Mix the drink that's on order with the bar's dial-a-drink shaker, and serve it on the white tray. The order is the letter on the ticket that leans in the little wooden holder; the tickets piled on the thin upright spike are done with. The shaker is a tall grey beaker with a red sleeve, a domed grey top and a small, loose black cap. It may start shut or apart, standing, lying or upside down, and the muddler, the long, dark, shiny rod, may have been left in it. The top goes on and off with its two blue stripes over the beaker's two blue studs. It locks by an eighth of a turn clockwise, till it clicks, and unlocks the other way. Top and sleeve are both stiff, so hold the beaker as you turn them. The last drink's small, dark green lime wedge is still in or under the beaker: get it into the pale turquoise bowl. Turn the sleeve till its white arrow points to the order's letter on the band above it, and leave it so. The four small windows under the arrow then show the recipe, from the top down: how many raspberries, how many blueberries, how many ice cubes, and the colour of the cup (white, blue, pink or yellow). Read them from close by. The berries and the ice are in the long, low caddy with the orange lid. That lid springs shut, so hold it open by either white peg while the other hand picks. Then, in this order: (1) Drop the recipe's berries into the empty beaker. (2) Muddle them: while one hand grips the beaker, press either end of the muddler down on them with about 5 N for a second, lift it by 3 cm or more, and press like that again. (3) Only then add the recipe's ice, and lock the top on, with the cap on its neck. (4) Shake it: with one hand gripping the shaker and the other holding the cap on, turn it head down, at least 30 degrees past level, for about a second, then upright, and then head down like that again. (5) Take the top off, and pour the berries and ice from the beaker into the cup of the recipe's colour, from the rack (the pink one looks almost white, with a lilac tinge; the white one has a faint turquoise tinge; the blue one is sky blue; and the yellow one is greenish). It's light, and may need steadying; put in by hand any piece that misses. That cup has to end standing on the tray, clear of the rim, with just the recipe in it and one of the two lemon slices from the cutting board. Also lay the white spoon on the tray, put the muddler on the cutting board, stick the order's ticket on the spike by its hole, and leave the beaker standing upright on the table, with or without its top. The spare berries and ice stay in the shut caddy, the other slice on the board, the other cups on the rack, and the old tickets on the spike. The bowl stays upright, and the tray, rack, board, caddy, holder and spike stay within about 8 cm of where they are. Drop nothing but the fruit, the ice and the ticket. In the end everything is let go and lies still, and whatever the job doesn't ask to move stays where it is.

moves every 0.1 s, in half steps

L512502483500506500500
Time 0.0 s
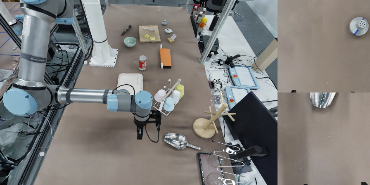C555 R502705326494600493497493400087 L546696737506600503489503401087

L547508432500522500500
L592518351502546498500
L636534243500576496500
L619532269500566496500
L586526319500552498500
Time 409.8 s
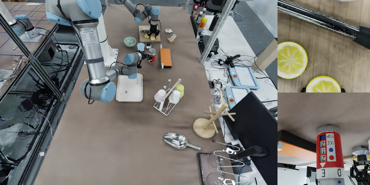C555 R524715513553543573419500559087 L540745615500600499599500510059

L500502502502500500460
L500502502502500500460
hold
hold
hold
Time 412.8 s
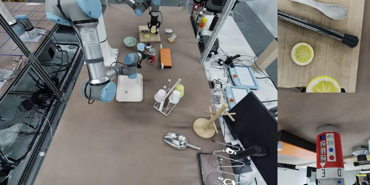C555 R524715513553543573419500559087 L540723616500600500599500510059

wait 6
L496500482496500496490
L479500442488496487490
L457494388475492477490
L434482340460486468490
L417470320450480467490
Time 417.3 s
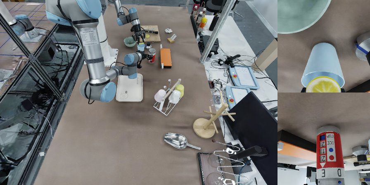C555 R524715513553543573419500559087 L507725562528577442590500543058

L498506498
hold
hold
hold
hold
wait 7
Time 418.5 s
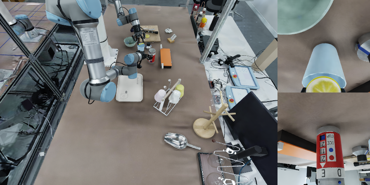C555 R524715513553543573419500559087 L506725561528577442590500543058

L502500500500500500514
L502500500500500500512
L502500500500500500512
L502500500500500500512
L500500500500500500510
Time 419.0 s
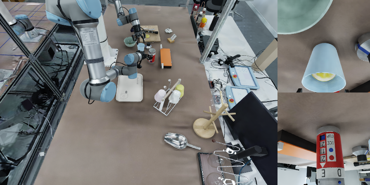C555 R524715513553543573419500559087 L506725561528577442590500543071

hold
hold
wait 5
L500480500
L500458500
L500426500
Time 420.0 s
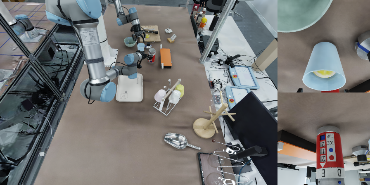C555 R524715513553543573419500559087 L506723561528577442590500543070

L502398502
L502414502
L500436502
L500462502
L500480502
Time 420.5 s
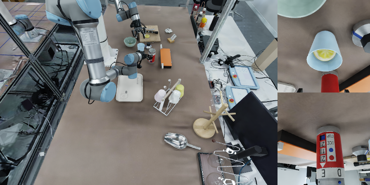C555 R524715513553543573419500559087 L506712561528577442590500543070

L500490502
L500496502
hold
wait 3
L510508501500496502500
L537524508505486506500
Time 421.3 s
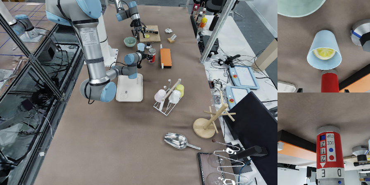C555 R524715513553543573419500559087 L507711562528577442590500544070

L581546521510470513500
L631568537516452520500
L684584560521432528500
L731590583524412534500
L689570571519426528500
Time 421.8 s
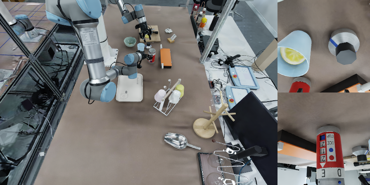C555 R524715513553543573419500559087 L528722568532584457575505566070

L714562591519412530500
L734546612519398530500
L688532593515416524500
L711516617515402524500
L718498632513392525500
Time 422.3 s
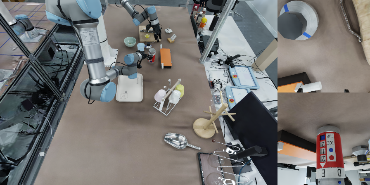C555 R524715513553543573419500559087 L559729583534592482536506593070

L673492609510414519500
L679476623508404517500
L671462628508402515500
L666452632506400513500
L647448622505408511500
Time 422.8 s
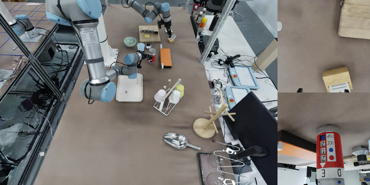C555 R524715513553543573419500559087 L586725602529596502485502599070

L612454596503428508500
L572466564503452506500
L542478535502472502500
L522488518500486502500
L511494507500492500500
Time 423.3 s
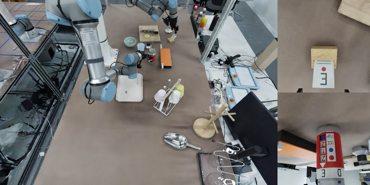C555 R524715513553543573419500559087 L597721612524596510461500592070

L506496501
hold
hold
hold
hold
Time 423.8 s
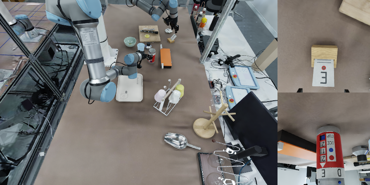C555 R524715513553543573419500559087 L598721612524596511460500591070

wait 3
L506522503
L519568506
L529614511
L527626511
L519604508
L511570505
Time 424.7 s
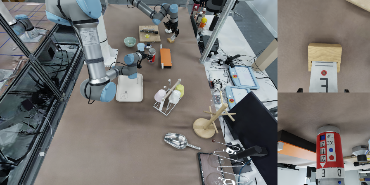C555 R524715513553543573419500559087 L602733614524596511459500591070

L502540502
L500522498
L498512496
L498506496
L496504496
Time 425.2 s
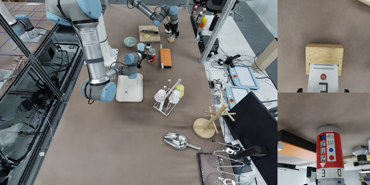C555 R524715513553543573419500559087 L602737614524596511459500591070

L496504496
L496504496
L496504496
L496504496
L496502496
L498502498
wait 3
L500500500500500502460
L498500500500500502460
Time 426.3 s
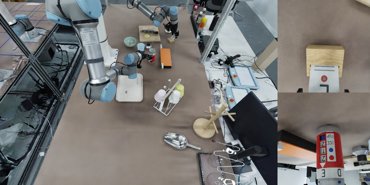C555 R524715513553543573419500559087 L602737614524596511460500591070

L498500500500500502460
hold
L500500500500500500460
L500500500500500500460
L500500500500500500460
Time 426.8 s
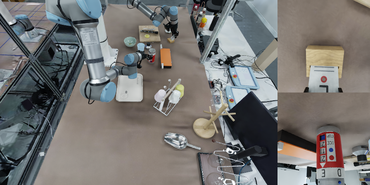C555 R524715513553543573419500559087 L602737614524597511460500591050

L500500500500500500460
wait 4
L517478508
L534458516
L540418518
L542382519
L530398515
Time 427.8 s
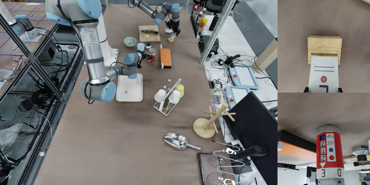C555 R524715513553543573419500559087 L606730615524597511460500592050

L521422508
L511452505
L506474503
L504486502
L504492502
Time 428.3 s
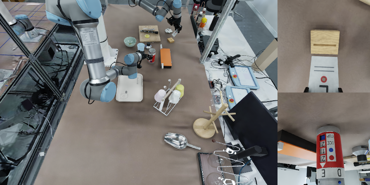C555 R524715513553543573419500559087 L607723616524597511460500592050

L504494502
L504494502
L502496502
L502496502
L502496502
L502496502
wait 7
L500502500498498500490
L500504504496494498490
